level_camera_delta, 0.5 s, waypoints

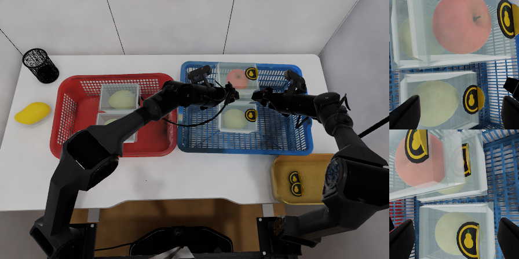R 243 748 416, -49 72 50, 81 58 -5, 75. L 120 741 419, 65 68 34, 74 -66 -10, 71. Camera 902, 3 92 39, 100 -3 0

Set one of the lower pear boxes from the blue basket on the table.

R488516480491496507499 L493525489491502506501
